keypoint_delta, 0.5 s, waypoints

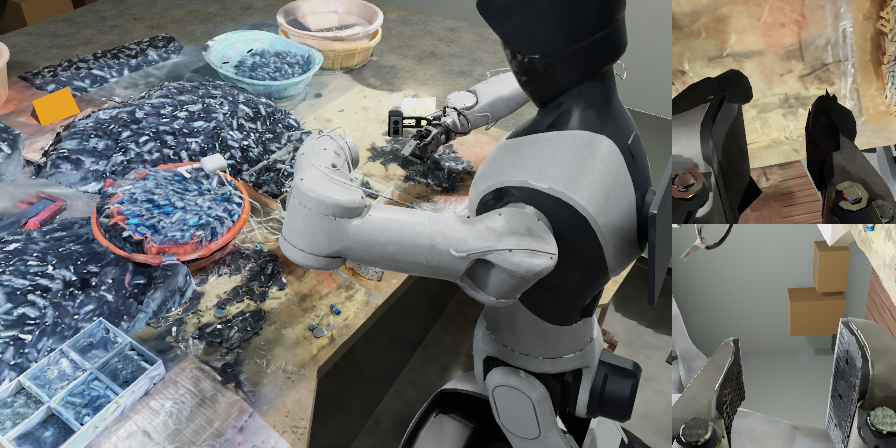R 170 776 1138, -67 9 -74, 6 100 6, 35. L -10 850 890, 1 100 0, 81 0 58, 21. Camera 928, 0 65 76, 100 -1 0

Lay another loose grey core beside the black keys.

R500500500500495500500504500 L483487651498500507499500492
